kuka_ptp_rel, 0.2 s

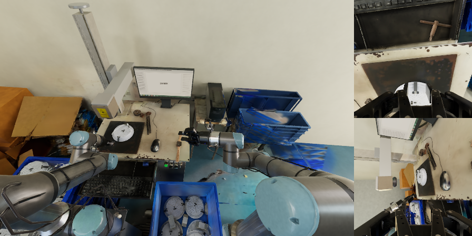R joints 96 -84 134 -185 -28 229, 421 27 276, 24 91 -33, -9 -32 -94, 46. L joints 91 -93 143 -169 -91 5, 441 517 103, 47 -2 -88, 7 100 2, 40. Camera -64 26 952, 68 4 -73, 8 -100 1

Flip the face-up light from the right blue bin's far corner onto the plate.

R: GRIP(45.0)
L: PTP_REL {A1 -0.16, A2 -4.86, A3 1.96, A4 1.23, A5 0.33, A6 0.16}
L: GRIP(39.7)
